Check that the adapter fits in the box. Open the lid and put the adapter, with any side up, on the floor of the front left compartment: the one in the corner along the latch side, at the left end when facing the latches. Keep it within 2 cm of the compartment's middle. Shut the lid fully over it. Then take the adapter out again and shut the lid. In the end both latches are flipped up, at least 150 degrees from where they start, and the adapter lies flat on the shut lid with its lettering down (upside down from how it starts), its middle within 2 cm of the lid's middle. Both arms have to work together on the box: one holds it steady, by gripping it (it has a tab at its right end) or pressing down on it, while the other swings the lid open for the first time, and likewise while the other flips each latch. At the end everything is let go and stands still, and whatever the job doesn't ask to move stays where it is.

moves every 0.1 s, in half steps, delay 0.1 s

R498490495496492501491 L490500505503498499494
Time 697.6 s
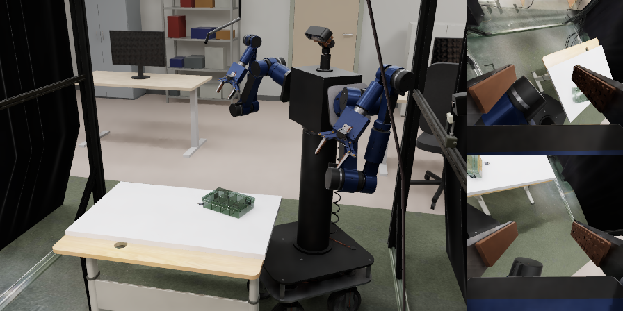C520 R484630826447582478426469560074 L572630583446583483427465558076

R497480490491482501491 L480498510504494499494
R493476489490480503493 L486506514504494495500
R496484492493486502500 L490504509
R498484495493486502500 L488502509501496496500
R498476493490482503500 L479498511504494499500
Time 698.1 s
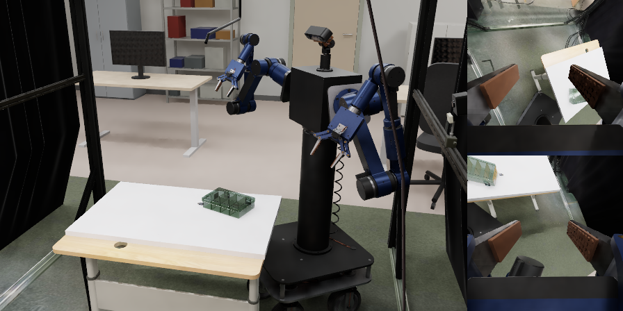C520 R482625823449579466419471551066 L568630586448584484424463553070

R497474490490482503500 L481504512503494497500
R498482493493486502500 L486502510
R501482498495486502500 L486502510503496497500
R501476496492484504500 L479498511504494499500
R500474494490482505500 L481502512503496497500
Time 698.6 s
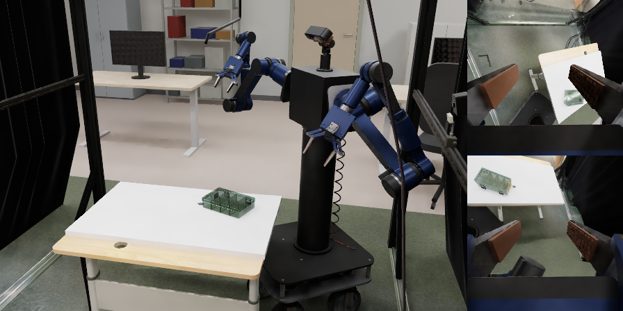C520 R482619821453574452413471540066 L563630588449585484421461547070

R499480496492486504500 L484500509503496499500
R503480497492486504500 L486500510503496499500
R505476498492482505500 L478498513504496499500
R501472496492482505500 L478500513503496497500
R501480498494486504500 L483502511503496499500
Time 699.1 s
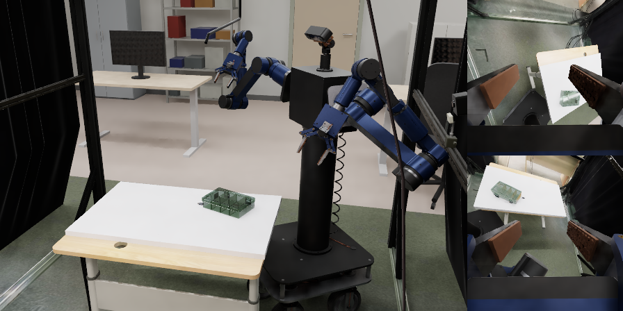C520 R482612819458567439409469528066 L558630591451586485418461541070

R506482502494486504500 L483500511503496499500
R507476498490484505500 L480500514504496499500
R505472498489482507500 L477500515503496499500
R504480499494486506500 L483502511503496499500
R506480502494488506500 L484502514503498499500
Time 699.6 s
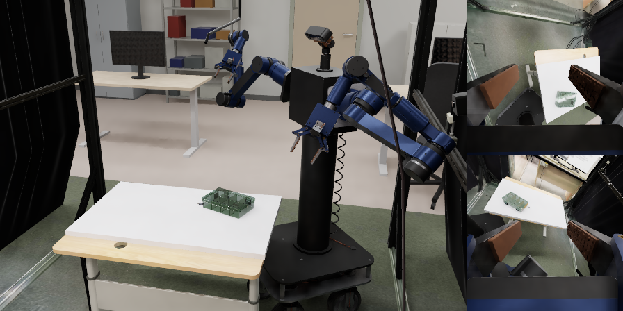C520 R483606819464560428408465517066 L553630593453587486415460536070

R506476502490484505500 L480500514504494499500
R506472500489482507500 L477500515505494498500
R506484502494488504500 L484502514
R507482505494488506500 L484504514503498499500
R509478505489484507500 L481504517504494499500
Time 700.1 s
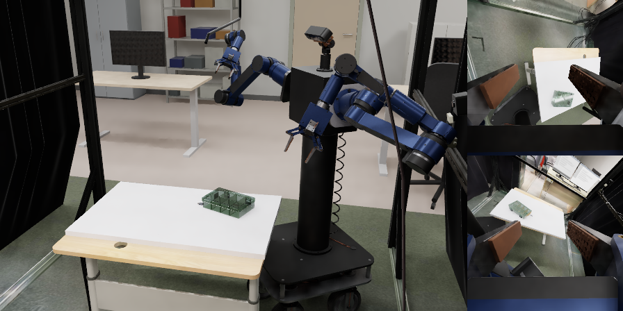C520 R485600819471552420409460508066 L549630596455588487413460530070

R509472503488480509500 L479504518504494499500
R508482503494488506500 L484502514
R509488505492490504500 L486504514503498499500
R509476505488482509500 L482506519504494499500
R509472505488480510500 L482508521505494498500
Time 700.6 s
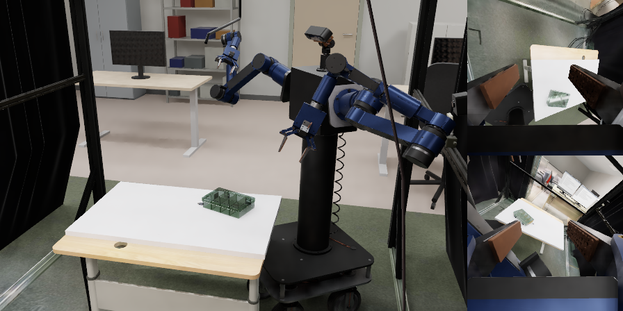C520 R487593819479542412412453499066 L544631599456589488411460523070

R506490506495490502500 L488506515
R506490506492490504500 L488506515503498499500
R510482508488484509500 L484508520504494499500
R512478509486482510500 L483510524504494499500
R511478510487482508500 L485512524504496499500
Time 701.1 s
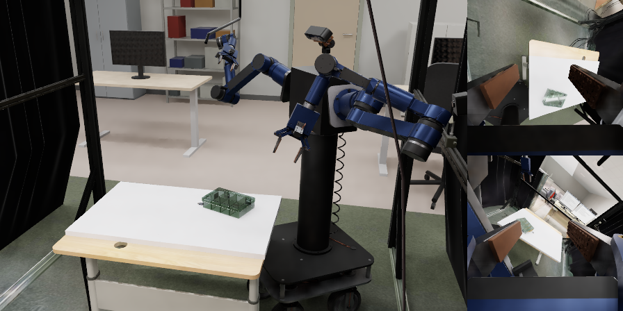C520 R489588821489532406416446491066 L540633603458590490410460516070

R511480510487482508500 L486514522507496498500
R511480510486482510500 L486514522507494498500
R511482510486482510500 L487516523504494499500
R510484512486482510500 L489516526504494499500
R510484512484482509500 L491516524505494498500
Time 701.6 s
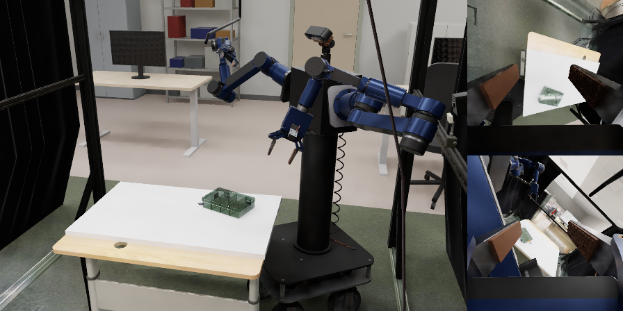C520 R492583824503518402423437486066 L537637609460591492408461507070

R510486512485482507500 L491516524505494498500
R510488512485482507500 L491518524504494499500
R510488512484484509500 L493518525504496499500
R508490513484484509500 L496518524507494498500
R508492513487482508500 L496518524507494498500
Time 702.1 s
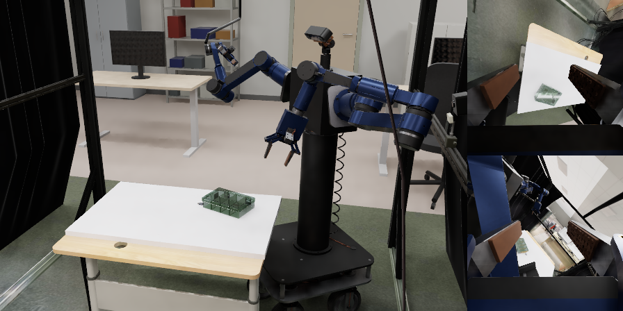C520 R495579827518504402432428484066 L534641614462592494408462499070

R508490513487482508500 L496518524505494498500
R508490513484482509500 L498520523504494499500
R507494515482482508500 L498520523504496499500
R505494515484484509500 L498520523507494498500
R506496513485484507500 L497520525507494498500
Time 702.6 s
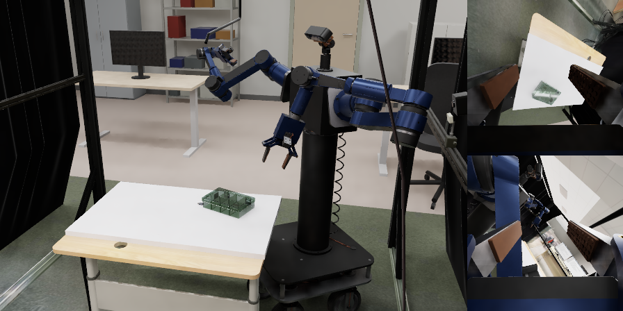C520 R497576830534492406441420485066 L533647619464593497407464491070

R506496513485482507500 L497520525505494498500
R505498515485482507500 L497520525504494499500
R505498515484484509500 L497520525506494500500
R503500514484484509500 L498520523507494498500
R503500514484482509500 L498518523505496498500
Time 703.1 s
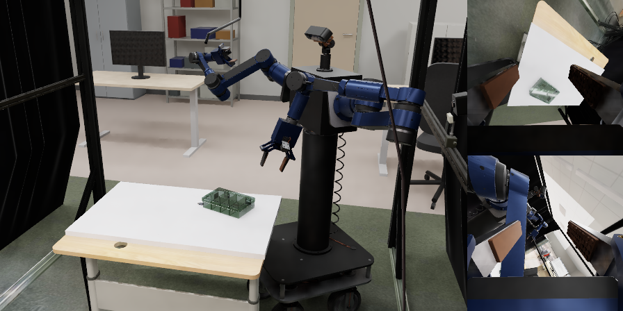C520 R499575834549482415450414489066 L532652625465594500408466482070

R503500514484482509500 L500518523504496499500
R503502514486484510500 L499520525506494500500
R504502512486484510500 L497520525507494498500
R502502511486482510500 L498520523505494498500
R502504513486482510500 L498520523505494498500
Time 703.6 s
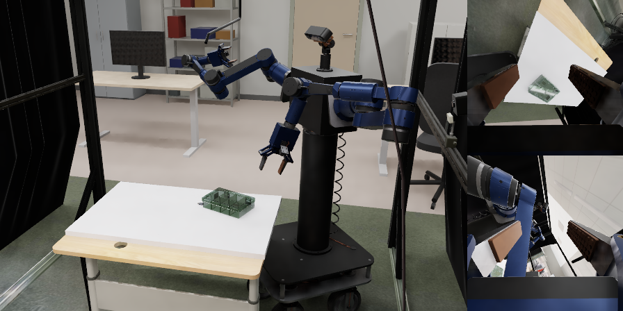C520 R500574837564476427460408496066 L532657630466594503409468474070

R502506513486482510500 L499518525507494498500
R502506511485484512500 L499518525506494500500
R502506511485484512500 L498520523504494499500
R502506513485484512500 L498520523505496498500
R500508511486484514500 L499518525507496498500
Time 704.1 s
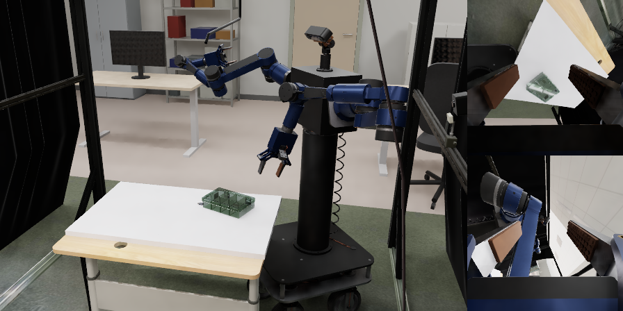C520 R501576841577474442471404504066 L531662635468594505410471466070

R500510511488484515500 L499518525507494498500
R500508511488484515500 L500520523504494499500
R500508511488484515500 L500520523504494499500
R501510509488486517500 L499520525507494498500
R501512509488486517500 L497518525507494498500
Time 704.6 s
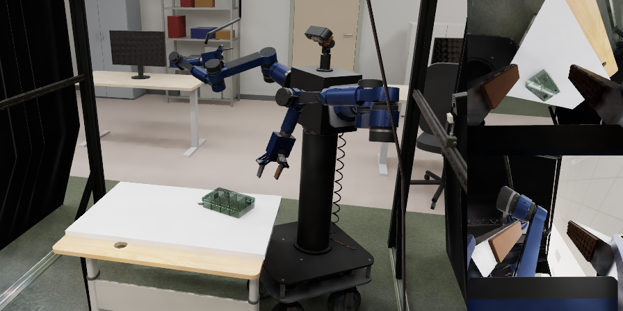C520 R501577844588480457484402512066 L530668640468595508413474458070

R501512509489488517500 L500518523507494498500
R500512506491488520500 L499518525507494498500
R500512506491488520500 L499520525504494499500
R500512506491490520500 L499520525504494499500
R500512506491492520500 L499518525507496498500
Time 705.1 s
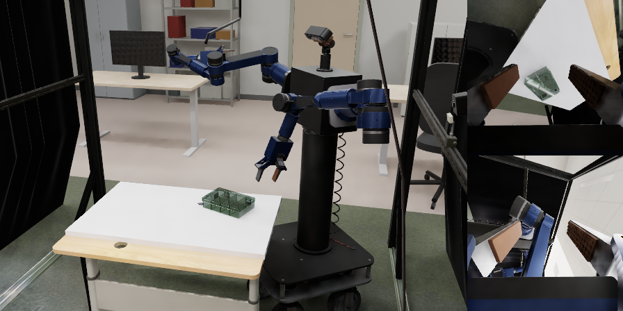C520 R501580846595493469499402521066 L529673646469594511416478451070

R500512506490492522500 L498518523507496498500
R499512504490492522500 L500518523507494498500
R497512503490494522500 L499518525507494498500
R497512503492494523500 L499518525504494499500
R497510501492496523500 L500518523504494499500
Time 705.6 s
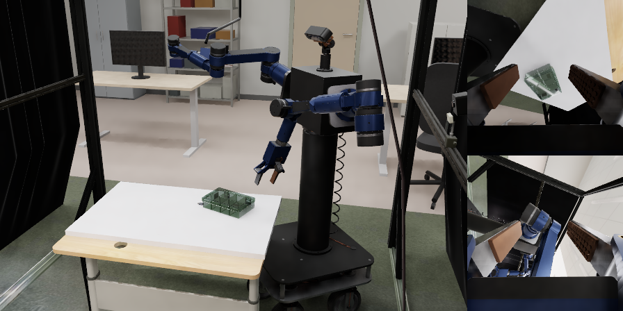C520 R501584847597510476517406531066 L528678651470594514419482444070

R498510499489498524500 L499518525507494498500
R497510501490498522500 L499518525507494498500
R497510501492498523500 L499518525507494498500
R496510501491498524500 L499520525507494498500
R496510499489498524500 L500518523506494500500
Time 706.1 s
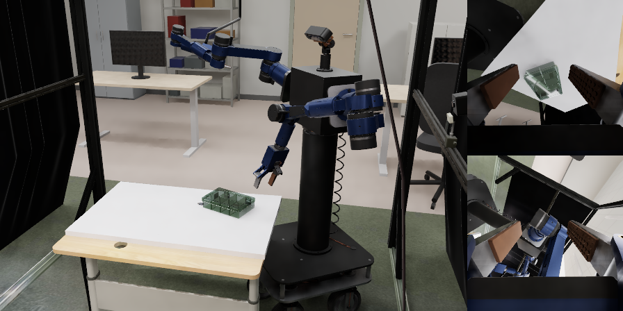C520 R500586847593528477535415539066 L527683656470594517423487438070

R498510499490500522500 L499518525506496500500
R498508499490500522500 L499518525507496498500
R496508499489500524500 L500518523505494498500
R496508499490502522500 L500518523505494498500
R496508499491502520500 L500516523507496498500
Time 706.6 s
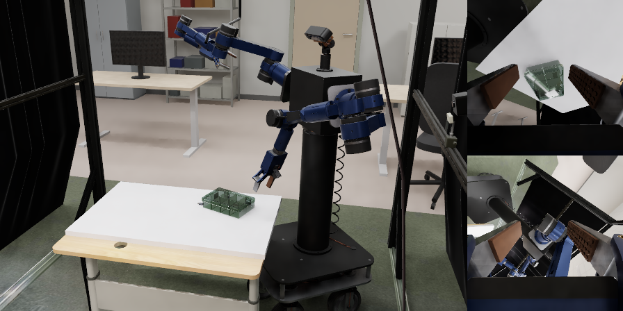C520 R500589847585545474552429547066 L526689661470593520427491432070

R498508499491502518500 L501514522506496500500
R498506499493502514500 L502510518504496499500
R498504499493502512500 L500508517503496499500
R498506499493500512500 L498508516504496499500
R498506499494500511500 L500508517
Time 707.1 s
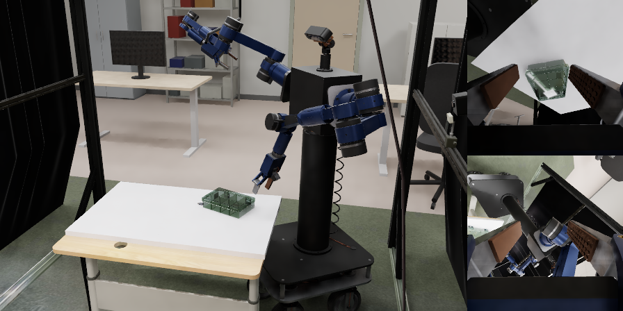C520 R499590847577556470562441552066 L526692665470593522431494428070

R498504499495502509500 L502508513503498499500
R498504499495502509500 L502506513503498499500
R500504500497502509500 L500504513504498499500
R500504500498502506500 L500502511
R499504497496500505500 L501504509
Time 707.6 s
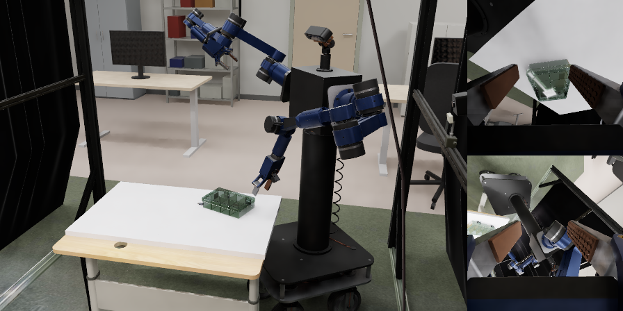C520 R499591847572561467568450554066 L526695667470592524432497426070

R498504499496500505500 L502504511502498501500
R500502500498502506500 L502502511
R500502500498502506500 L501502509
R500502500 L501502509502500501500
R500504500499500504500 L501500509
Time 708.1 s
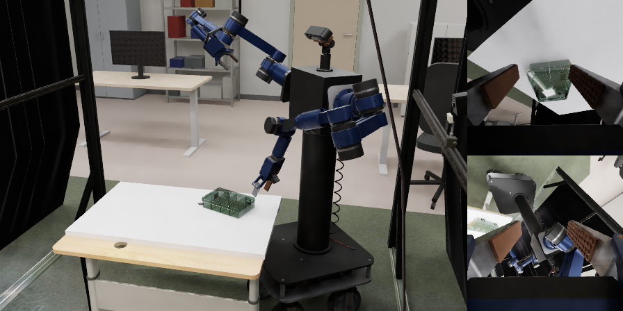C520 R499592847569564465570455555066 L525696668469592524433497425070

L501500509503500499500
R498502499497502503500 L501500509
L502500507502498501500
R500502500499500504500 L501500509
L501500509
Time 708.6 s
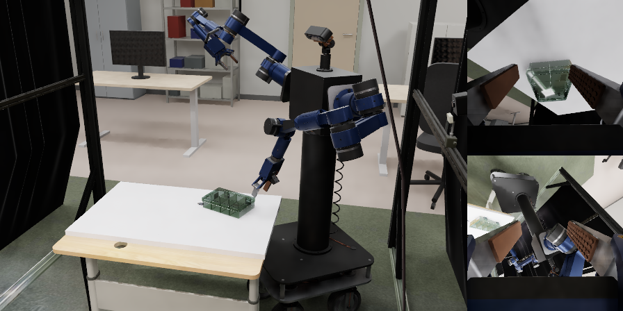C520 R499593847566565463572459556066 L525697669469592525435498424070

R501502498499502504500 L501500509
R500504500 L501500509503500499500
R498502499497500503500 L501500509
R498502499 L502502507
R500502500499502502500 L502500507
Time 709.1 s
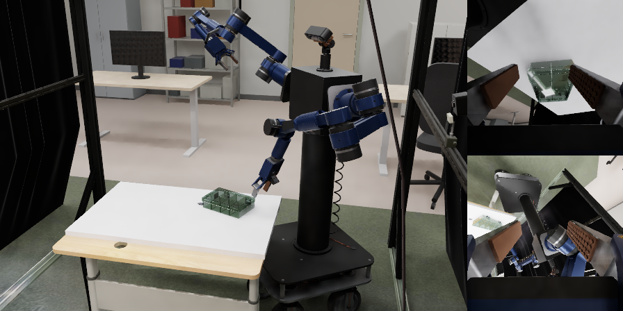C520 R499593847564567462573462557066 L525698670470592525435499424070

L500498506
L501496504
L502496505
L501498504
L501498504
hold
R500504500496500505500 L489498507500498500460
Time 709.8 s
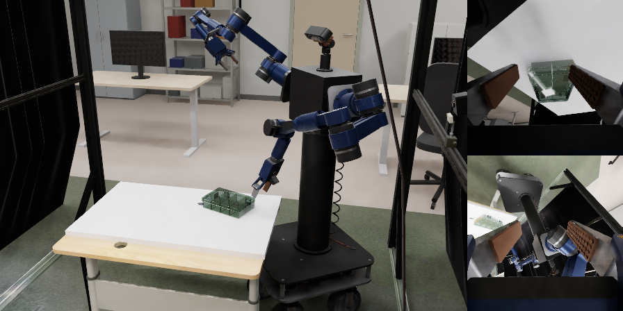C520 R499594847563567461574463556066 L525698671470592525435500424070

R500508500493500512500 L480500510500498500460
R501510498493500514500 L474500512500498500465
R499510497493500514500 L474500512499500497485
R498510499493500512500 L474500512
R500506500495500509500 L482500508
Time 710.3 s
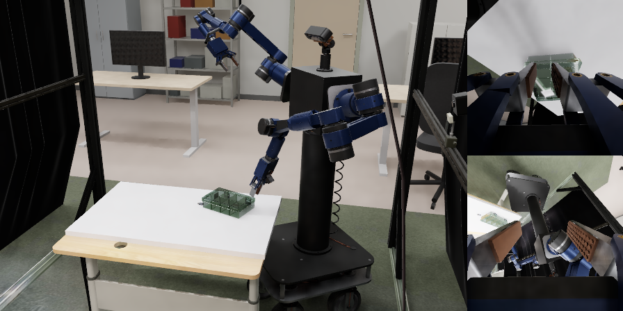C520 R499596847556571458577474558066 L520698673470592525436500423023

R501506498495500509500 L485502507498498499500
R501510498494498511500 L477502511
R501514498491500512500 L474500514
R501514498491500514500 L474500512499500497500
R501512498493500514500 L475500510
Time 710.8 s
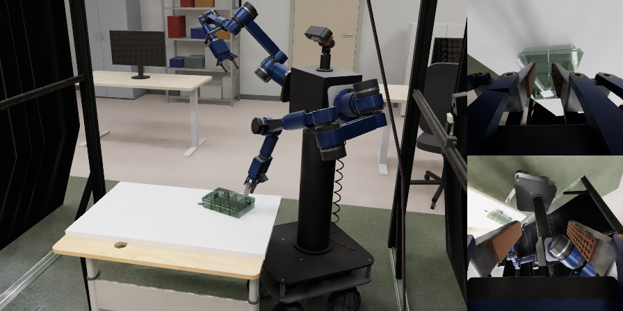C520 R499599847549574454579484559066 L514698676471593524437500422023

R501506498495500509500 L482500508
R501510496495500509500 L482500508500498500500
R501516496494498511500 L478500509499498497500
R499516496493498512500 L474502512
R501518496493500512500 L474502512
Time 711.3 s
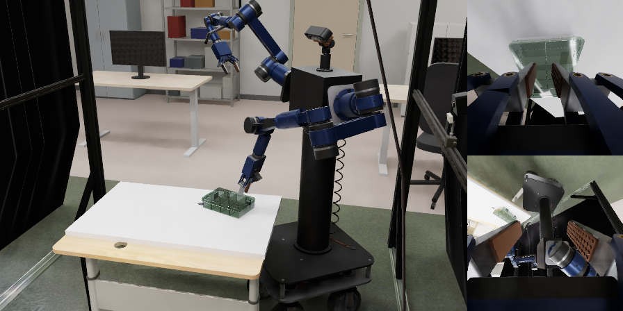C520 R499602846542576450580496560066 L508698678472593522438500422023

R501518496491500514500 L474500512498498499500
R499510497495500509500 L485500507
R499512496495498509500 L484500509
R500520494493498512500 L478500509499500497500
R501522492493498512500 L473500511
